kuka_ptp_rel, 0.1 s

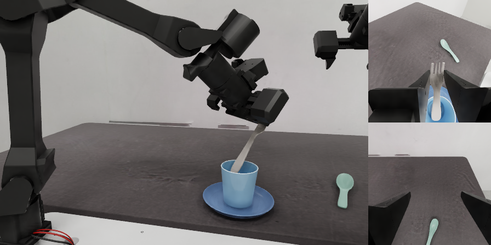R joints -1 71 79 -46 0 0, 358 -310 294, 78 0 -63, 0 -100 0, 86. L joints -65 94 73 -20 -12 -10, 226 -103 177, 49 -58 -65, -76 -64 0, 19. Camera -333 -52 289, 96 20 -21, 20 -98 0

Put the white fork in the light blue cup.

L: PTP_REL {A1 -0.14, A2 -0.43, A3 -1.98, A4 2.31, A5 -0.32, A6 0.16}
L: GRIP(7.2)
